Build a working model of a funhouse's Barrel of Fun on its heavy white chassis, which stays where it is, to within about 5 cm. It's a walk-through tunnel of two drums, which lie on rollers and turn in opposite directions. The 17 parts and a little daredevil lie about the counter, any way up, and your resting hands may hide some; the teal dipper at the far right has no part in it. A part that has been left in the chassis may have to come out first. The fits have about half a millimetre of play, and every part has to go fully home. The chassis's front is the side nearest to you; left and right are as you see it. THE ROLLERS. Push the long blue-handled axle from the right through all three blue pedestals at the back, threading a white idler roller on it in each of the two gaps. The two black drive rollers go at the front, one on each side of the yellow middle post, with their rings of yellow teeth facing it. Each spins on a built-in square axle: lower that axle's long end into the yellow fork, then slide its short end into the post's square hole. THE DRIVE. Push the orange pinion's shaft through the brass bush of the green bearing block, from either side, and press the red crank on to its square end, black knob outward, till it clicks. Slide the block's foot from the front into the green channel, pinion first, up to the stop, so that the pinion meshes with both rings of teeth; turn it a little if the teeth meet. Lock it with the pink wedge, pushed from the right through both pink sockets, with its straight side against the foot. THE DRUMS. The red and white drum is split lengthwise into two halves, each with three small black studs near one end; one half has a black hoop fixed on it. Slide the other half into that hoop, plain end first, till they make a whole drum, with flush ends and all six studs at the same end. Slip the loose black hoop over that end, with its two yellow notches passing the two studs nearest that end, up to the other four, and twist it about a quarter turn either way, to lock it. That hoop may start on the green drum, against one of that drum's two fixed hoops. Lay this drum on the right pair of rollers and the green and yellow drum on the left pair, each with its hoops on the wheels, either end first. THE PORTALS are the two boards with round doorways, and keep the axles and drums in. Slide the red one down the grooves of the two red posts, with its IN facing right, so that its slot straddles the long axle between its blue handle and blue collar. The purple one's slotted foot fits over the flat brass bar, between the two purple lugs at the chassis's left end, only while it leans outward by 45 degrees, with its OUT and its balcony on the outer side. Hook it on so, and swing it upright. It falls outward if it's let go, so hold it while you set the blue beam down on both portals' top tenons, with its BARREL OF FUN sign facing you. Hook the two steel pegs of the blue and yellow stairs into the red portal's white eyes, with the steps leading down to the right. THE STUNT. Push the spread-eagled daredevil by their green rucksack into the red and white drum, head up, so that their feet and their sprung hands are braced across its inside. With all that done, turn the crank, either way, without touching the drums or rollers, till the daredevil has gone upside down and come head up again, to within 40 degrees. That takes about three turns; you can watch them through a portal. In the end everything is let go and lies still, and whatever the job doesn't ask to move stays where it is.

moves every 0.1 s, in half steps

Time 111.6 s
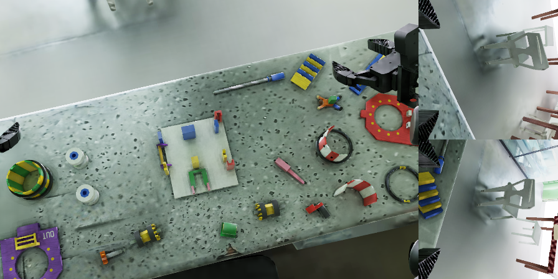C572 R585717377455555570585500553106e610691251 L373727338518561577597499477105e397698215

R492506499499492492460 L518490478502506500460
R482512498497486486460 L535480455504512498460
R480514500498484482460 L538476443504514498461
R488508501499490490460 L520486464502508500477
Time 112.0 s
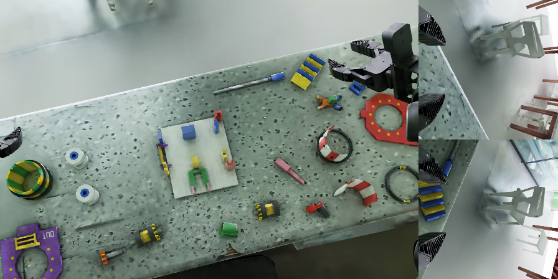C572 R582720377455560566579494561065e611688253 L379724330525559577595499470066e397699208

R488508501499490490461 L522494462502506500493
R484512500498486484471 L537492449502510498500
R478512500498482482484 L544494440502512498500
R488506501499488490494 L524496464502508500500
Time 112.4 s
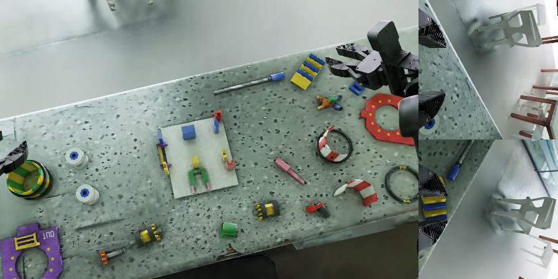C572 R579722377454565560572487568032e612685255 L386722321530558576593499463063e399701199

R490508501499490490500 L526500464502508498500
R486512501500486484500 L537498451504510498500
R478512500498482482500 L542502440504512498500
R488508499499490490500 L526502462502508498500
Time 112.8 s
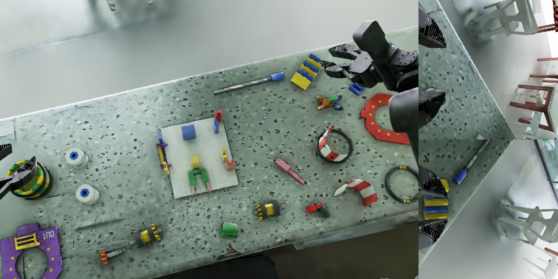C572 R576724377456570555564481575031e612683258 L393722312537556574590499457063e402702190

R488506501499490490500 L524502462502506500500
R486512499498486484500 L537498451502510500500
R480512500498484482500 L544502440502512498500
R488508501499490490500 L526500462502508498500
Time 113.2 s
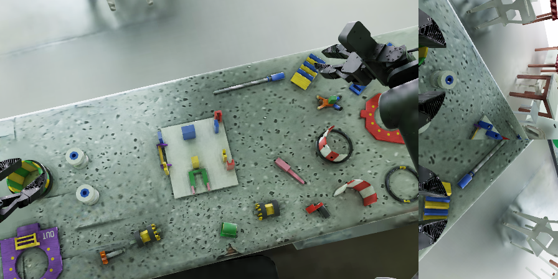C572 R572727376458575550555477580031e611681261 L400722303542554573587499450063e405703181

R486508501499488488500 L526510462502508498500
R484514500498484482500 L535514451504510498500
R478512500498484484500 L537520447502510498500
R478512502500484484500 L533534453502510498500
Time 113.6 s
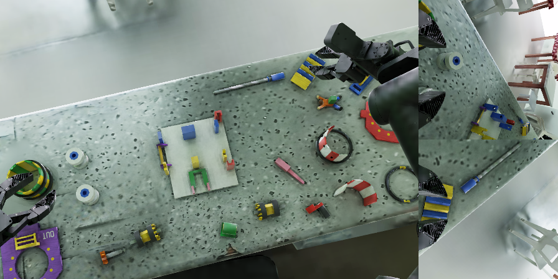C572 R569729376462581545543472586031e609679265 L407725294548552571583500444063e411703173

R476514500498482482500 L528548457502510500500
R476514500498482484500 L526556458500506498500
R478512502500482484500 L528558463500506498500
R480514500498484482500 L528562463500508498500
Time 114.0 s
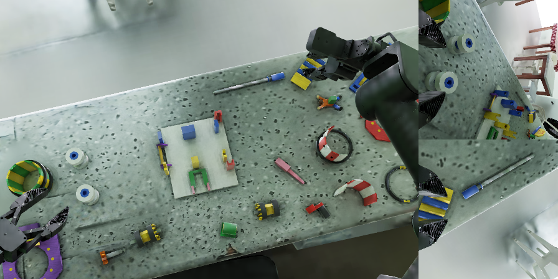C572 R565732376468586540528468591031e607678268 L412735286552550569579501439063e417703166

R476514500498484484500 L526564462500508498500
R482506500499488490500 L516542477
R482512500497486486500 L507518491
R474518499496478478500
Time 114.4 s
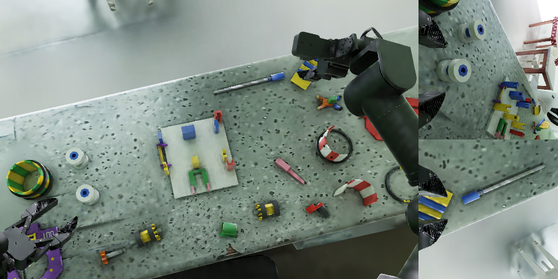C572 R562735376474590535514468594031e603676272 L415742282554550567578500437063e420703163

R462520498496474476500
R466520501497474474500
R480512502498484484500
R482510500499486488500
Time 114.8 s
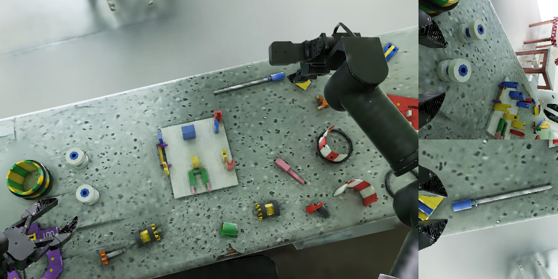C572 R556738376483594530494469595031e598675277 L415742282554550567578500437063e420703163

R486512501500486484500
R476514498498484484500
R484506500499490492500
R492504501499494494500
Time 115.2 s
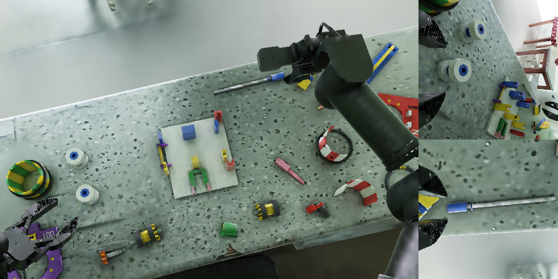C572 R553741376489595528484471594031e594675280 L415742282554550567578500437063e420703163

R492506501499492490500
R484508500499490490500
R486508499499490490500
R488508499499490490500
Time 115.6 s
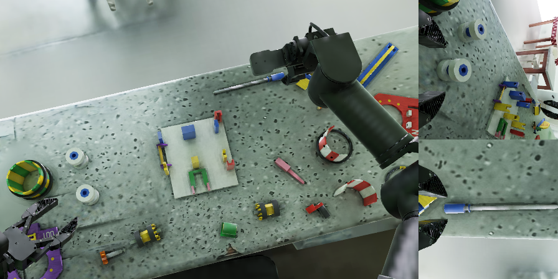C572 R551742376494596526476473593031e592674281 L415742282554550567578500437063e420703163

R490506501499492494500
R496502502
hold
hold
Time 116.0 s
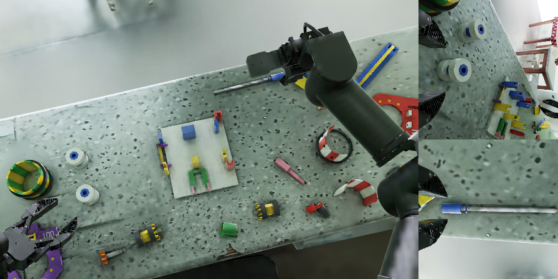C572 R550743376495596526473474593031e590674282 L415742282554550567578500437063e420703163

hold
R500520504
R499536508
R499540506
R500534504
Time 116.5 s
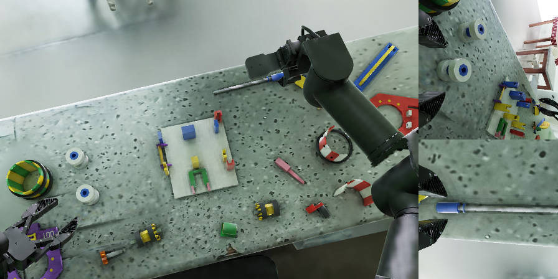C572 R550748377495596526473474592031e588675283 L415742282554550567578500437063e420703163

R500528502
R500522502
R500520502
R498518502
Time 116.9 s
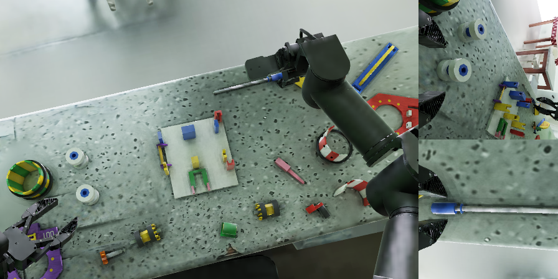C572 R550752378495596526473474593031e586676283 L415742282554550567578500437063e420703163

R498518502
R500518502
R500514500
R498508500
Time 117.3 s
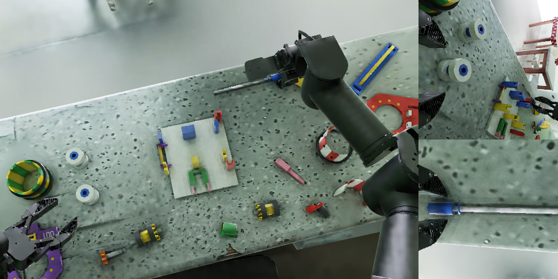C572 R550754379495596526473474593031e584677284 L415742282554550567578500437063e420703163

R498504500
hold
hold
hold
R498502500500498500469
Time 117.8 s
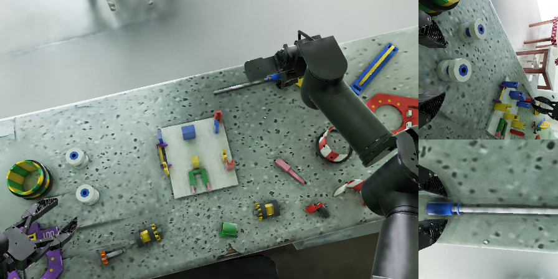C572 R550755379495596526472474593026e584677284 L415742282554550567578500437063e420703163

R500502498500498500469
R500500498500500500480
R500500500500500500483
R502500500500500500483
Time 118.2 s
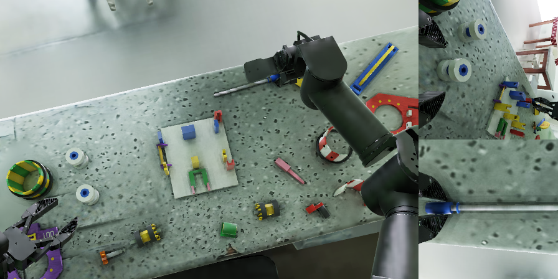C572 R550755379495596526472474592018e584677284 L415742282554550567578500437063e420703163

R504500500500500500483
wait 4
R502474500
R502450500
R497434506
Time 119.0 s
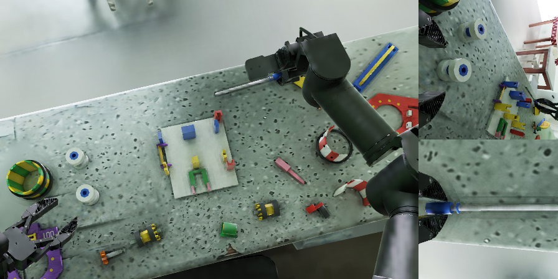C572 R550750378495597525472475592018e586676283 L415742282554550567578500437063e420703163

R497432506
R498456504
R498482504
R498496500
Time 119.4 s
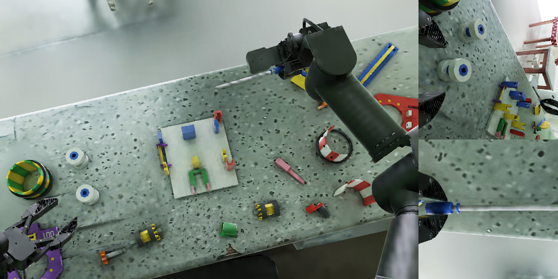C572 R550743379495596526472474592018e588673284 L415742282554550567578500437063e420703163

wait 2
R504462482494502499490
R507426465490504499490
R506426458490504499490
R507450446488504499490
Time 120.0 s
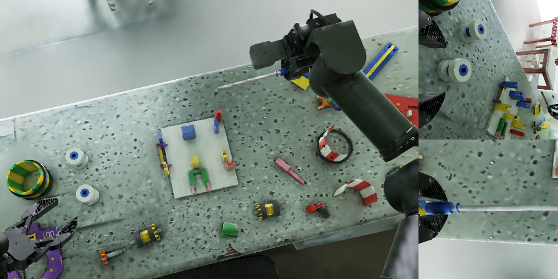C572 R552732370497598518474482595018e593670283 L415742282554550567578500437063e420703163

R510478435486504497490
R513494431484504496490
R506502456490502499490
R506516462490502499490
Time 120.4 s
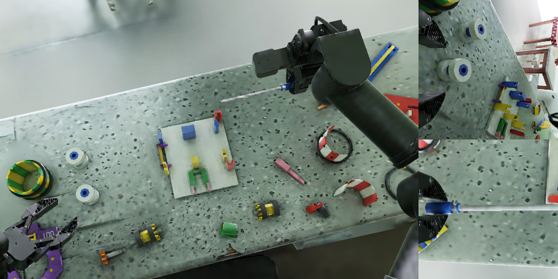C572 R554731359499600509476491597018e598670280 L415742282554550567578500437063e420703163

R506526454488502499490e519490492
R506524462490502499490e519486494
R508522479
R503526486498500498490
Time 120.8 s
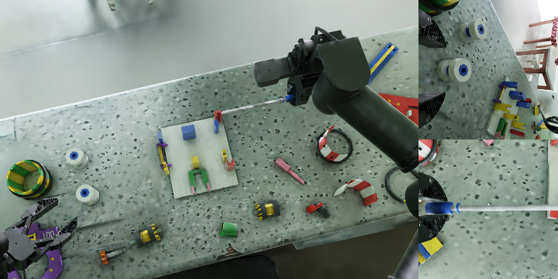C572 R555735353500600503478497597018e600669279 L415742282554550567578500437063e420703163

R504530484496500500490
R501526486496502500490
R503520490
R501518492e502492502
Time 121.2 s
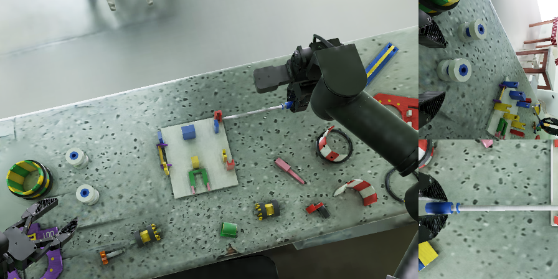C572 R556740350500600501479499598018e600670278 L415742282554550567578500437063e420703163

R501516492496500500490e502488504
R505510494
R502510498
R498510496
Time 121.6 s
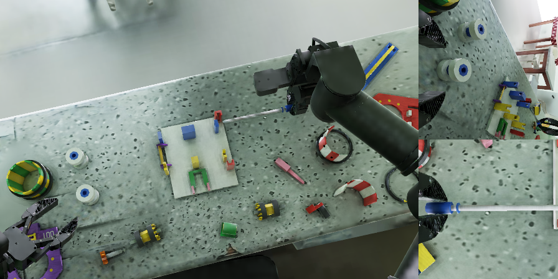C572 R556743349500600500479500598018e601669278 L415742282554550567578500437063e420703163

R498508496
R498504496
hold
hold
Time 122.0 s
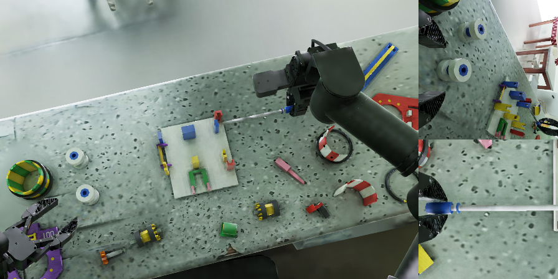C572 R556743349500600500478500598018e601670278 L415742282554550567578500437063e420703163

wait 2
R494504499498500502490
R490506501498500504490
R488506501500500504490
R486502501
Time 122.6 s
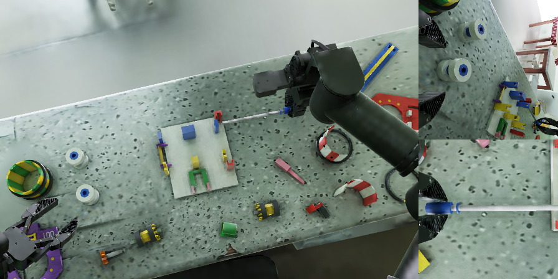C572 R555744349499600499479501598018e600670278 L415742282554550567578500437063e420703163

R484500498
R482498498
R482498498
R488498499
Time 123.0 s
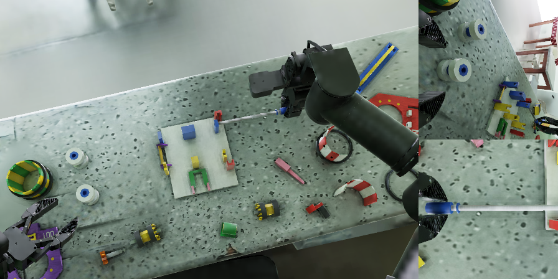C572 R552744348498600499479501598018e599670279 L415742282554550567578500437063e420703163

R494500499
hold
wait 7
L516514520
L531526535
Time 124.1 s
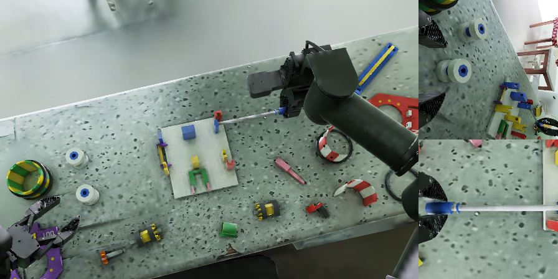C572 R552744348498600499479500598018e599671279 L417744285554550568578500437063e420703165

L535526538
L527520531
L522516526
L518512522
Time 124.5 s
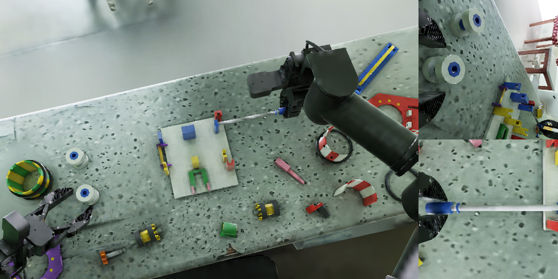C572 R552744348498600499479501598018e599671279 L422748291554550567578500437063e420706169

L514510517
L511510513
L507506509
L505504509
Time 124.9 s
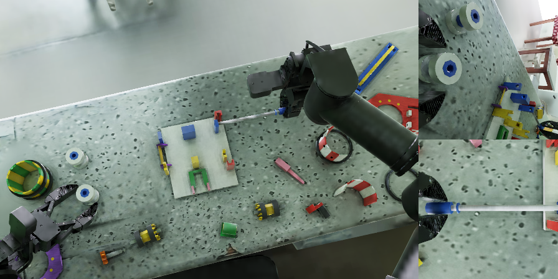C572 R552744348498600499479501598018e599671279 L424750293554550567578500437063e421707171

L507506511
L509508511
L509506511
L503504506
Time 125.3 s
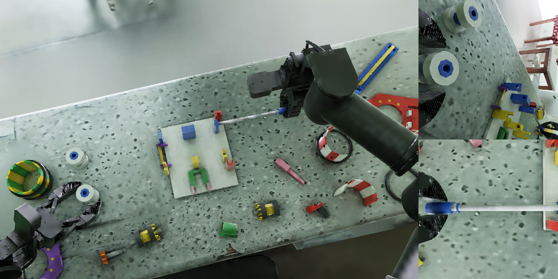C572 R552744348498600499479501598018e599671279 L425751295554550567578500437063e421708172

hold
hold
hold
hold
L500498502500500498460
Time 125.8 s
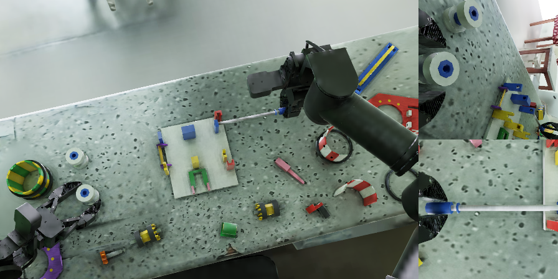C572 R552744348498600499479501598018e599671279 L425751295554550567578500437058e421708172

L500500500500500498460
L500500500500500500460
L500500500500500500460
L500500500500500500460
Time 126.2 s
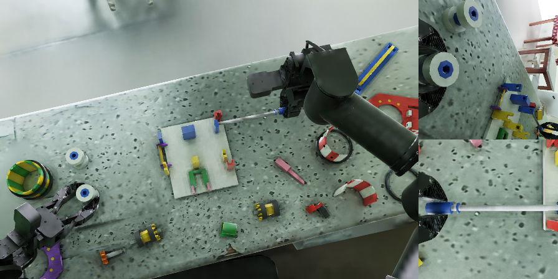C572 R552744348498600499479501598018e599671279 L425751295555550567578500437043e421708172

L500500500500500500460
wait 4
L500474500
L500450500
L500434500
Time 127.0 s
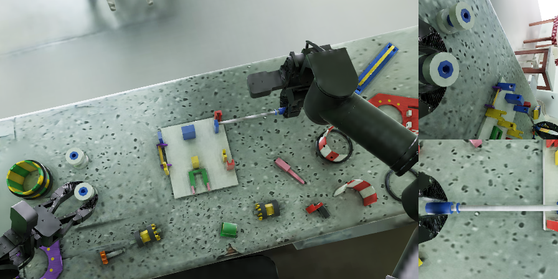C572 R552744348498600499479501598018e599671279 L426745295555550567578499437043e420708172

L498434500
L498460500
L498486500
hold
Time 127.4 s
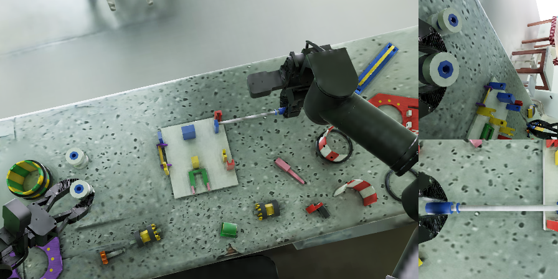C572 R552744348498600499479501598018e599671279 L425739295555550568578500437043e419707172

hold
L513490507489490493490
L527482517479478488490
L540470524481476486490
L542470524481476486490
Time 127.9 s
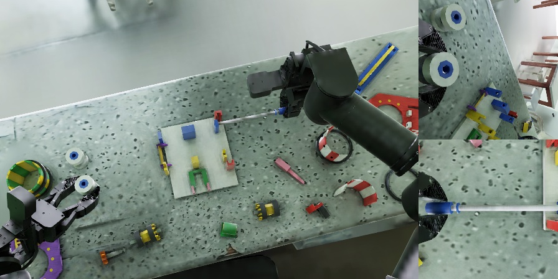C572 R552744348498600499479501598018e599671279 L430737297548556568586484452043e422710177

L540472524479476486490
L542470526479478486490
L541472528481476486490
L541476528487478485490
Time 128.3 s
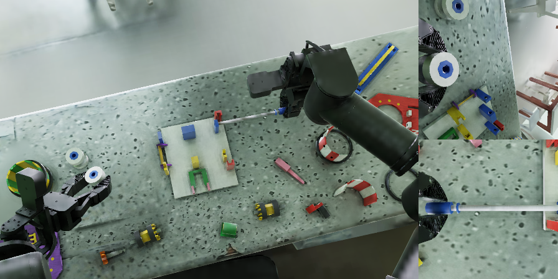C572 R552744348498600499479501598018e599671279 L437733302541562567591469473043e426715191

L528480519491488491490
L527486517485486490490e411472531
L532488519473476487490e409472551
L534482521466464483490e418474562
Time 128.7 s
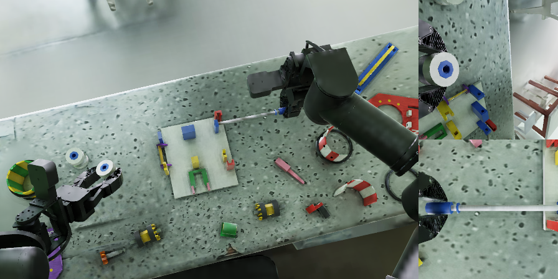C572 R552744348498600499479501598018e599671279 L443735306540563566591464479043e426716196

L542470522460456478490e422472563
L548460521454452473490e422470559
L548456521449446469490e432472558
L549470513439442464490e448478559
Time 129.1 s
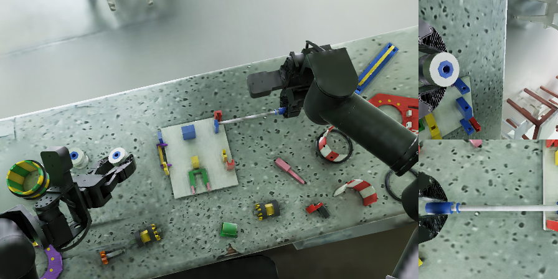C572 R552744348498600499479501598018e599671279 L450731313536563569590458492043e421714202

L550490505429440463490e466484561
L551510497423442462490e484488563
L557524493425450467490e502494562
L563528496438462472490e516500558
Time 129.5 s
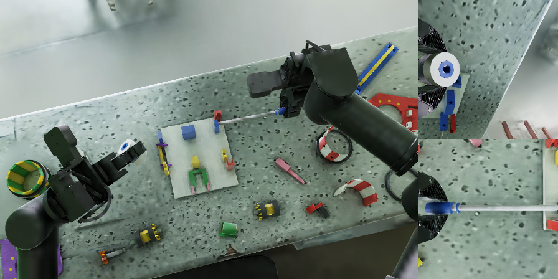C572 R552744348498600499479501598018e599671279 L458730316530579554575446538043e419713211

L561512512464474480490
L550502521475476486490
L548498525477476484490e496488544
L546498525477476486490e465474547
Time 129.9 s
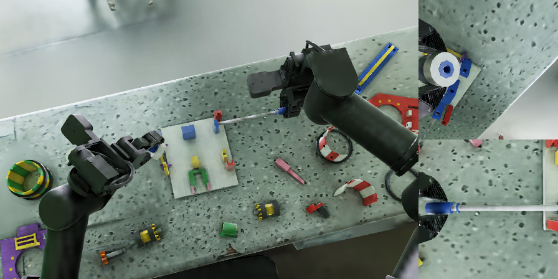C572 R552744348498600499479501598018e599671279 L468731320531585543558447562043e423712221

L540502522477476488490
L544500520477476488490
L544500520477476488490e478466560
L542500522477478488490
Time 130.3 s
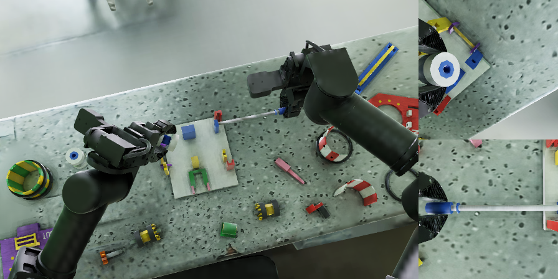C572 R552744348498600499479501598018e599671279 L476731324533588534539455580043e419707232

L542502524477476488490
L542502524477476488490e510470559
L542502522477476488490e515472556
L538504524479476488490
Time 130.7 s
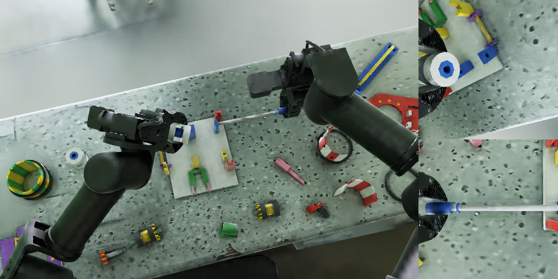C572 R552744348498600499479501598018e599671279 L484732329536590525518467593043e422701243

L540506522477476486490
L536510520475474486490e532482539
L534510519477474488490
L532508519481478488490
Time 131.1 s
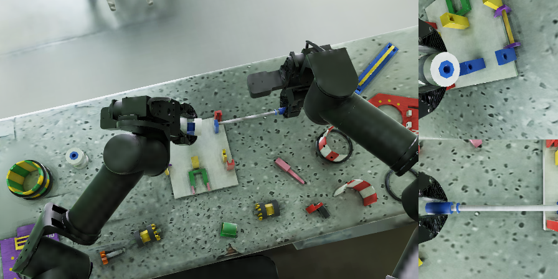C572 R552744348498600499479501598018e599671279 L492734333541589517498482598043e429699250

L531508515483482488490
L521506514485484490490e507476529
L511502509492490495490e488472525
L501502508494492499490
